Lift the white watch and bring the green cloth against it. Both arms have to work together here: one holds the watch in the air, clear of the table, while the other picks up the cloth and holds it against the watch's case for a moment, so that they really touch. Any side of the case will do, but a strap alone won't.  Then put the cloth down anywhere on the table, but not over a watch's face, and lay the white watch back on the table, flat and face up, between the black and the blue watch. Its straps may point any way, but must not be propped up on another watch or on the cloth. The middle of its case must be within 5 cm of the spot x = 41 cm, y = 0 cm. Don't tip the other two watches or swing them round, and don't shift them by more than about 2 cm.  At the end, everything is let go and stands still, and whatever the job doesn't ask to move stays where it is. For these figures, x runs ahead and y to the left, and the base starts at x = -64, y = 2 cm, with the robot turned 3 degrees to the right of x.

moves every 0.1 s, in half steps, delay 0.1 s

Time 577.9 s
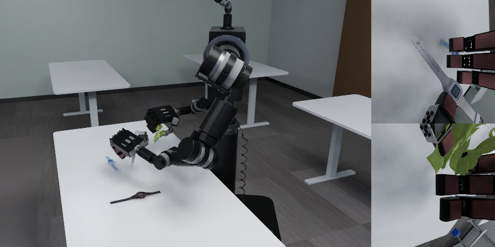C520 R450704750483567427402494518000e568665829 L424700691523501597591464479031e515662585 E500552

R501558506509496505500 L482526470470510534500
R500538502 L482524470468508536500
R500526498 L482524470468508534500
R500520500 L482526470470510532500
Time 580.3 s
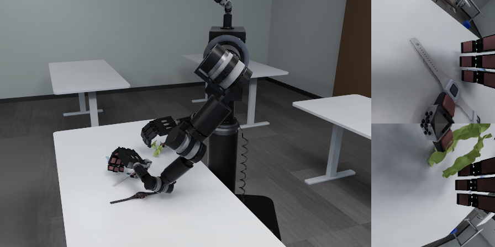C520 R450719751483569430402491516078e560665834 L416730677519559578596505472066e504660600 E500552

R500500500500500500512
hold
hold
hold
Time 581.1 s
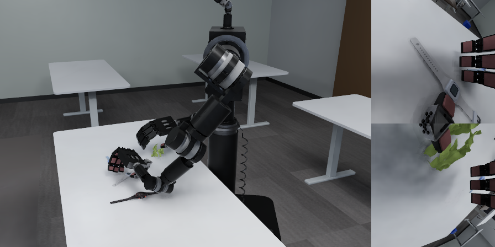C520 R450719751483569430402491516090e560665834 L416730677519559578596505472066e505660599 E500552

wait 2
L500486500
L500474500
R500488500 L499452494
R500476500 L501434490
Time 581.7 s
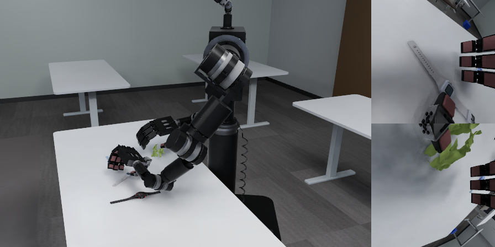C520 R450719751483569430402491516090e561665834 L416726678519559578596505472066e506660592 E500552

R500452500 L506428453
R500432502 L515428428e513470376
R511422527 L515436411e511460376
R523420554 L519440405
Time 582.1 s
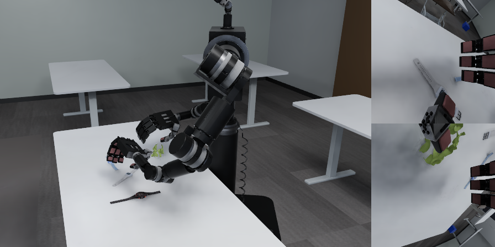C520 R451705753483569430402491515090e568664835 L419709665519559579596505472066e510655568 E500552

R529430571 L519442405
R532436581 L517444405
R531450573 L515452422e517452421
R526458561 L512460434e512454434
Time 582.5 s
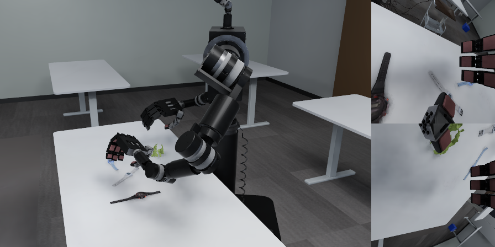C520 R458691768483569430402491516090e578662844 L423697646519559579596506472066e515646549 E500552

R517472542 L509472455
R511482525 L505482471
R505492511 L502490486
L500498496
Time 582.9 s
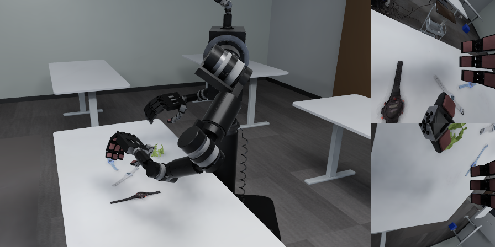C520 R461687774482569430402491516090e582659850 L424693638519559578596505472066e517641542 E500552

hold
hold
hold
hold
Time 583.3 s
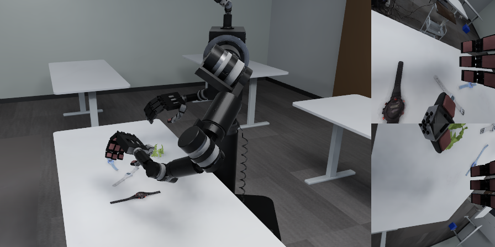C520 R461687774482569430402491516090e582659850 L424693638519559578596505472066e517641542 E500552

hold
hold
hold
hold
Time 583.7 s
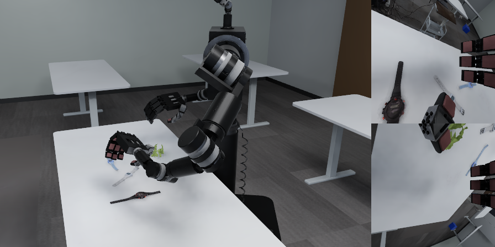C520 R461687774482569430402491516090e582659850 L424693638519559578596505472066e517641542 E500552

hold
hold
hold
hold
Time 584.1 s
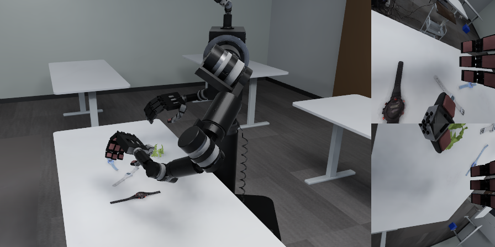C520 R461687774482569430402491516090e582659850 L424693638519559578596505472066e517641542 E500552

done
